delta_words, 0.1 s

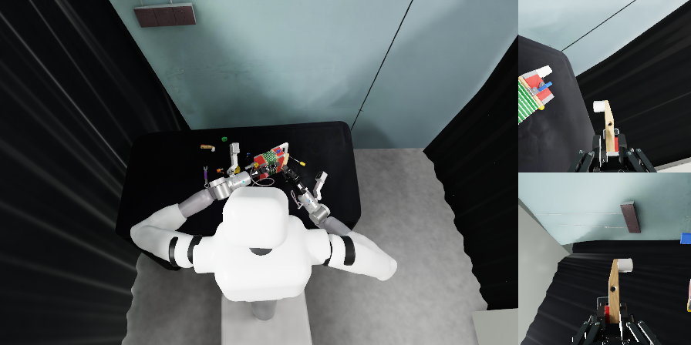R 108 1039 592, -61 -49 63, -33 87 36, 17. L 70 1024 600, 84 17 51, 38 -86 -35, 23. Camera 1278, 0 88 48, 100 0 0

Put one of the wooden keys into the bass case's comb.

R right 18 up 7 away 2 tipaway 4 cw 4 tipright 8 close 17 L left 4 up 2 away 1 tipaway 7 cw 4 tipleft 6 open 7
